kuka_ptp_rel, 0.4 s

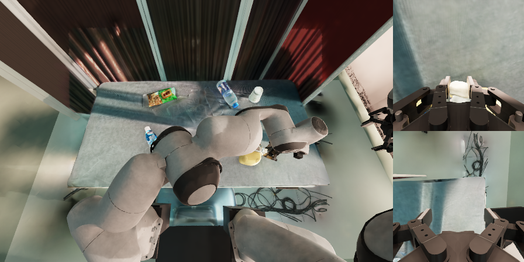R joints -13 -9 -34 -123 -7 116 1, 338 -638 318, -2 -3 -100, -100 -1 2, 85. L joints -42 54 -29 -75 30 114 -14, 346 -368 60, 0 15 -99, -96 29 4, 28. Camera 108 -22 864, 40 3 -92, 3 -100 -2

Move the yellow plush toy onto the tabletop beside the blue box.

L: PTP_REL {A1 0.18, A2 0.09, A3 -0.16, A4 0.12, A5 -0.18, A6 -0.14, A7 0.06}
L: GRIP(63.1)
